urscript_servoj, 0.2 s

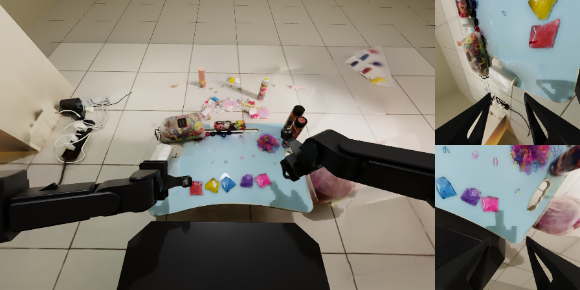R joints -42 48 82 -107 -63 -34 67, 440 -222 124, 3 2 -100, 45 -89 0, 62. L joints 34 -50 -90 113 0 1 -64, 426 198 121, 58 3 -81, -81 -2 -58, 59. Torso joints 268. Base. Camera 220 23 646, 52 0 -86, 1 -100 1
servoj([-0.7320, 0.8389, 1.4352, -1.8659, -1.0957, -0.5985, 1.1730]) # right
rq_move(97) # right
servoj([0.5964, -0.8675, -1.5630, 1.9668, -0.0078, 0.0202, -1.1246]) # left
rq_move(104) # left
set_torso([0.268])
set_base([0.000, 0.000, 0.0000])

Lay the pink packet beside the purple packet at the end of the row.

halt
